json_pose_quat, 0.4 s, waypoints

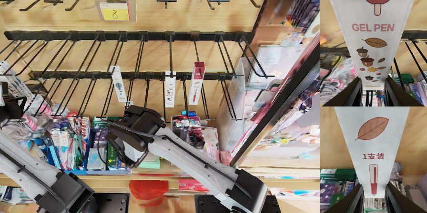R 388 146 297, 93 1 -36, 1 -100 0, 32. L 362 541 514, 92 0 -38, 1 -100 1, 32. Camera -82 -1 1051, 61 2 -79, 2 -100 -1
{"right": {"position": [0.388, 0.146, 0.297], "rotation": [0.002, -0.824, -0.004, -0.567], "gripper": 0.032}, "left": {"position": [0.362, 0.541, 0.514], "rotation": [0.002, 0.831, 0.006, 0.556], "gripper": 0.032}}

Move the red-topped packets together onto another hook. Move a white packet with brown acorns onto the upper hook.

{"right": {"position": [0.362, 0.145, 0.298], "rotation": [0.002, -0.846, 0.000, -0.533], "gripper": 0.000}, "left": {"position": [0.349, 0.542, 0.516], "rotation": [0.000, 0.852, 0.003, 0.524], "gripper": 0.000}}
